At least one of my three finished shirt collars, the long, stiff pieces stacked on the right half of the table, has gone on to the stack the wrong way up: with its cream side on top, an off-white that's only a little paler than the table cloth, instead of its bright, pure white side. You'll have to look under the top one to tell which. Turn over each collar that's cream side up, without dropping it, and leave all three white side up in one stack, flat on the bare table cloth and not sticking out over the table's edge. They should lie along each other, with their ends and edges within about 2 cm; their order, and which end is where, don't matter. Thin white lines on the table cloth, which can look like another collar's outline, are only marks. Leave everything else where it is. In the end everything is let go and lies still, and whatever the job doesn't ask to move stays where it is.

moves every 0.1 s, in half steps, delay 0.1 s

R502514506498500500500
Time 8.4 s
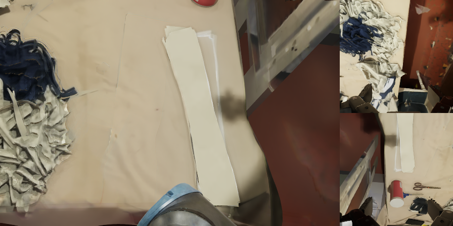C563 R577613348494587548400498491088 L398612329496589546401501489088

R509554521492498501500
R513612539482496503500
R508670551472494502500
R492716550466492500500
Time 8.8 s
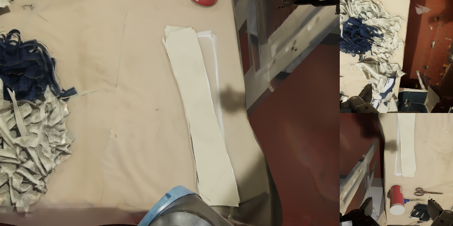C563 R578625353492590542401497490088 L398612329496589546401501489088

R473748536462492497500
R455764511460490495500
R441758482461490491500
R437736455465488489500
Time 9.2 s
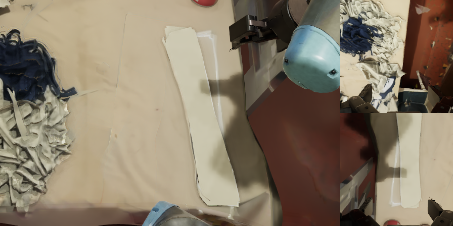C563 R573669358493598519401496485088 L398612329496589546401501489088

R442696442471490488500
R454650443477490490500
R469592458486494493500
R485540479494498496500
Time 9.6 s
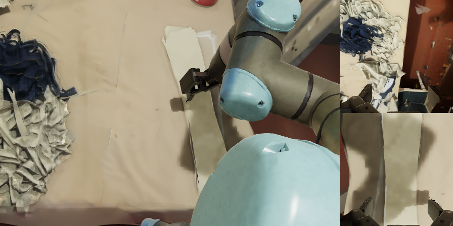C563 R563703348499600501402499479088 L398612329496589546401501489088

R496510494
hold
hold
hold
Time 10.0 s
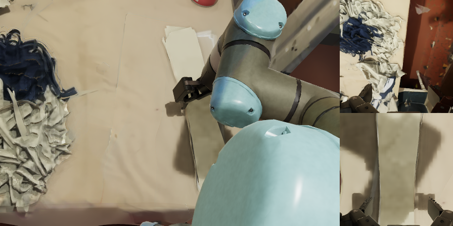C563 R562706347500600500402500479088 L398612329496589546401501489088

L502500502
L509504513502500496500
L518508525502498494500
L529514542505496488500
L540516553507496486500
L549522564509496483500
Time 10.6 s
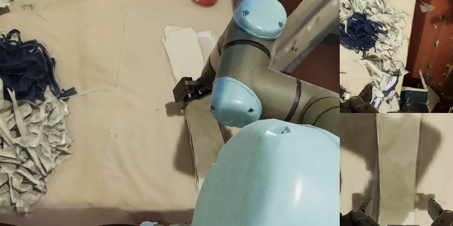C563 R562706347500600500402500479088 L402613334499588548401506488088

L559524570509496481500
L567530577508494476500
L576532580508496473500
L582538582510496471500
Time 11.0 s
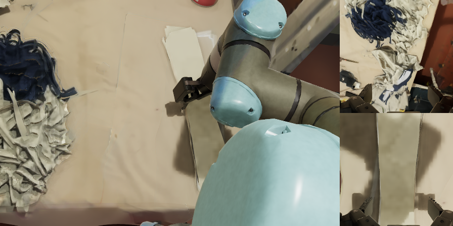C563 R562706347500600500402500479088 L413617346509584553403520486088

L588540581510496469500
L593544577508496467500
L597546569507498464500
L600548561507498462500
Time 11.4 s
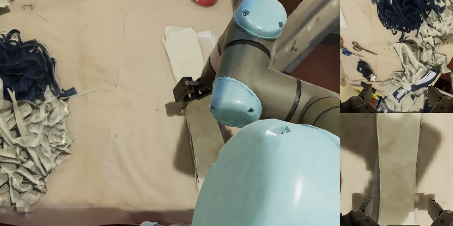C563 R562706347500600500402500479088 L429625361524577558409540485088

L602548554507498462500
L603550544505500462500
L602550531503502462500
L599550519501504462500
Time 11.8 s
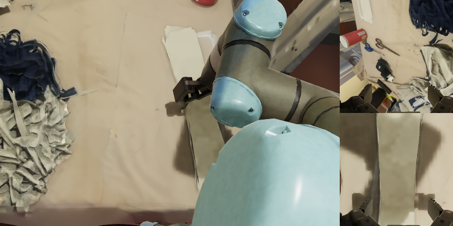C563 R562706347500600500402500479088 L447633370541567561421560487088

L594548509501504462500
L588546498501506462500
L585544488499508464500
L580542478497510464500
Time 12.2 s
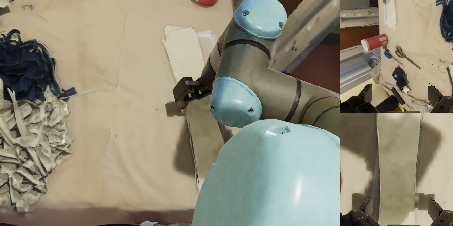C563 R562706347500600500402500479088 L464642372558555560438578489088

L573538467494510468500
L565536461494510468500
L559532454494510471500
L552530452494512473500
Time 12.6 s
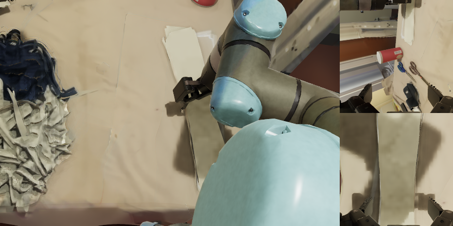C563 R562706347500600500402500479088 L477648366572543555455589490088

L544526449494512475500
L538524451496510478500
L532520450495510480500
L525516454495510484500
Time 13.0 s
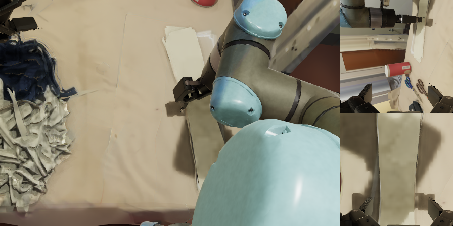C563 R562706347500600500402500479088 L485653357581532548468594490088

L519514459495508486500
L514512467495506490500
L512508475496504494500
L507504484
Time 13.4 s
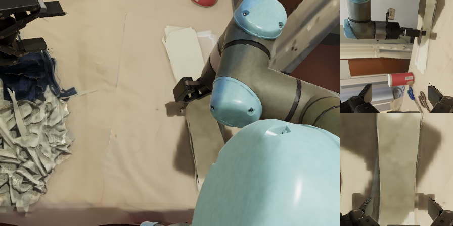C563 R562706347500600500402500479088 L488655350586527544476596489088

L505502492
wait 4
R498504500
R498510498
R496514498
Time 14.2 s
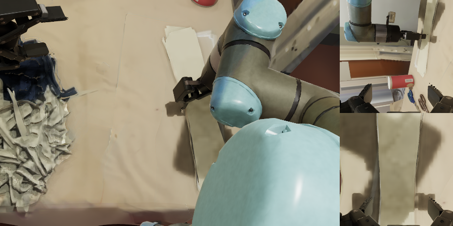C563 R562707347500600500402500479088 L489655348586527543476596488088

R496514496
R496512498
R496512498
R496510498
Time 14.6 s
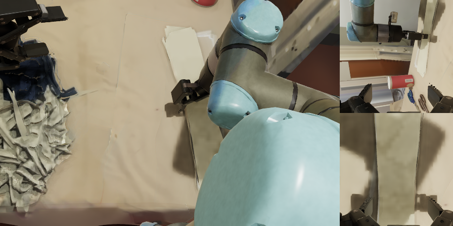C563 R562709347500600500402500479088 L489655348586527543476596488088

R496510498
R498508498
R498508498
R498506496
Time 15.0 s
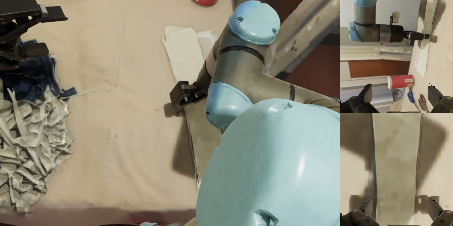C563 R562710346500600500402500479088 L489655348586527543476596488088

R496506496
R496506498
R496506498
R498508498
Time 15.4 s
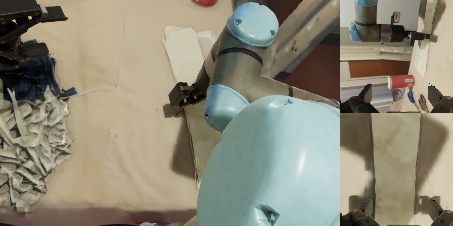C563 R561711346500600500402500479088 L489655348586527543476596488088

R498508498
R498506498498498502500
R498506498
R498506498
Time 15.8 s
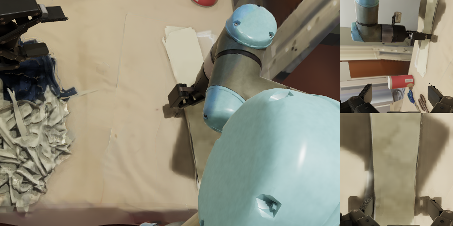C563 R561712346500600500402500479088 L489655348586527543476596488088

R498506500
R498504498
R498502498
hold
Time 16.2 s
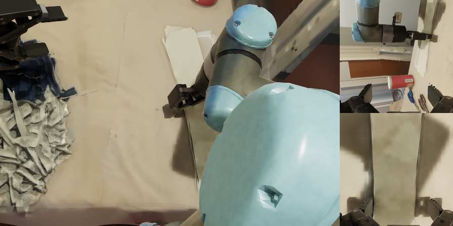C563 R561713346500600499402499478088 L489655348586527543476596488088

hold
hold
R498502498
hold
R498502500
hold
R500502500
R500502500
R500504500
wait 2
R500502500
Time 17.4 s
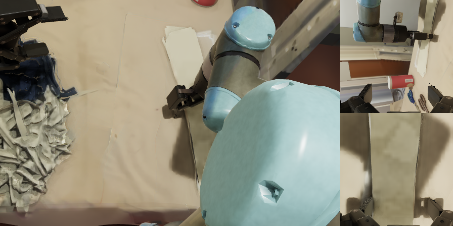C563 R561714346500600499402499478088 L489655348586527543476596488088

hold
hold
R500502500
hold
R500504500
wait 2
R500502500
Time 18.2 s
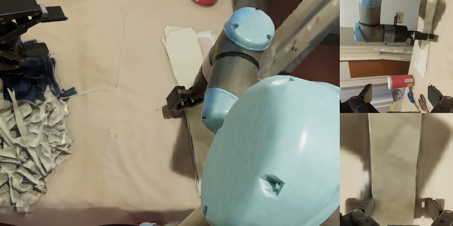C563 R561714346500600499402499478088 L489655348586527543476596488088

hold
R500504500
R500500500
hold
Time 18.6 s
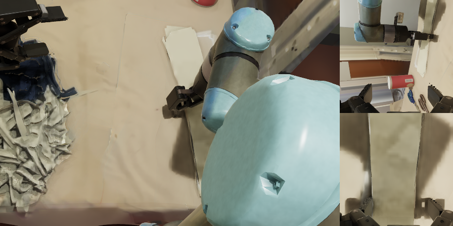C563 R561715346500600500402500478088 L489655348586527543476596488088

R500498498
R500496500
R500494500
R502496502
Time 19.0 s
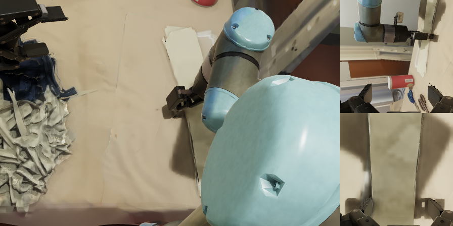C563 R561714346499600499402499478088 L489655348586527543476596488088

R502496502
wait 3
R502498502
R504500502
R506500502502502498500
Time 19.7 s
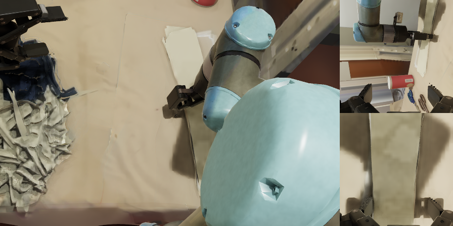C563 R561714346500600499402499478088 L489655348586527543476596488088

R506500502
R504500500
R504500500
R506502500
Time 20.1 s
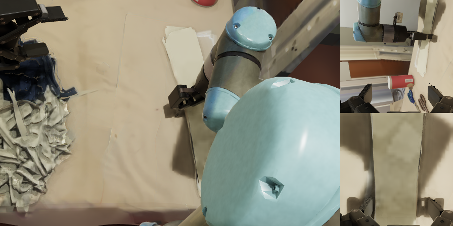C563 R562714346500600500402500479088 L489655348586527543476596488088

R506502500
hold
hold
hold
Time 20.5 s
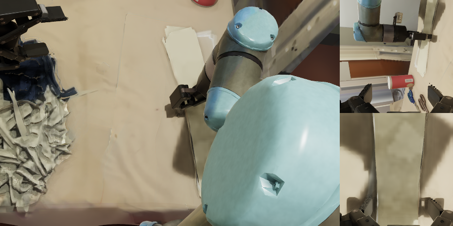C563 R563714347500600500402500479088 L489655348586527543476596488088

hold
hold
R498502498
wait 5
R500502500
hold
hold
hold
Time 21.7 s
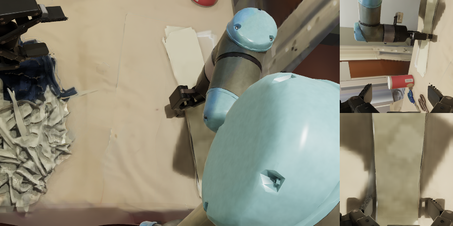C563 R562714346500600500402500479088 L489655348586527543476596488088

hold
R500500500500500500485
R500500500500500500485
R500500500500500500486
R500500500500500500492
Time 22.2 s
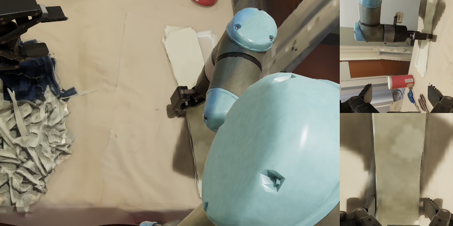C563 R562714346500600500402500479081 L489655348586527543476596488088

R500500500500500500492
R500500500500500500492
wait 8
R498484500
R494468500
R476436500495498516490
R460418497490496531490
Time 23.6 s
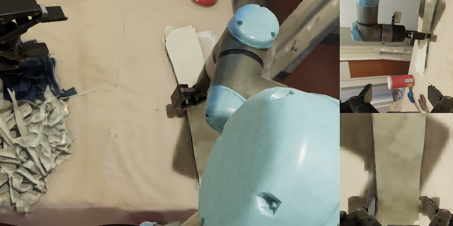C563 R562711346499600499402499479081 L489655348586527543476596488088

R446422498487496543490
R444442496487496541490
R442458496487496541490
R442456496487496541490
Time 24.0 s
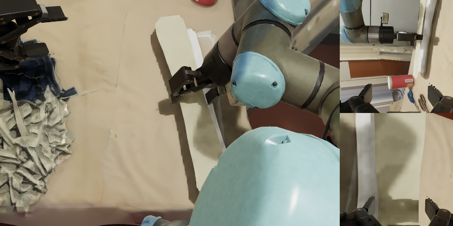C563 R552699345476597491406474478081 L489655348586527543476596488088

R442458496485496543490
R444458496485496543490
R444458496485496543490
R444458496487496541490
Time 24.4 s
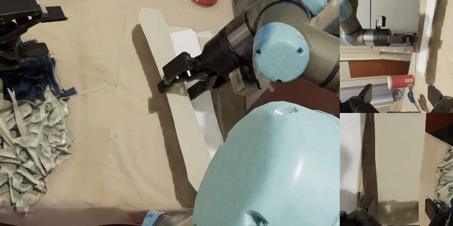C563 R542691344451585481417448479081 L489655348586527543476596488088

R444458496487496541490
R444458496487496541490
R444456496485496543490
R444456496485496543490
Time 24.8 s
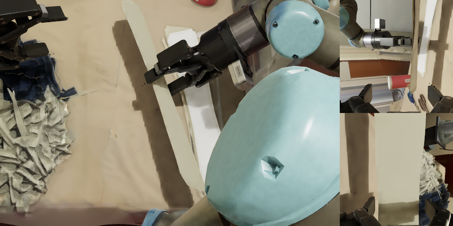C563 R531684343432568473434427483081 L489655348586527543476596488088

R444456496485496543490
R444458496487496541490
R444458496487496541490
R444458496487496543490
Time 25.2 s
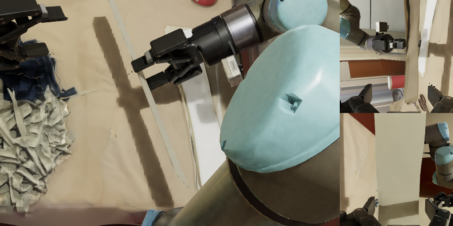C563 R521676342417544466457411489081 L489655348586527543476596488088

R444456496485496543490
R444456496485496543490
R446456496485496541490
R446458496487496543490
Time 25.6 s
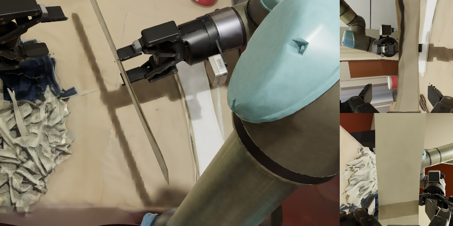C563 R511668341410517461482402497081 L489655348586527543476596488088

R446458496487496541490
R446458496487496541490
R446458496485496541490
R446458496485496543490
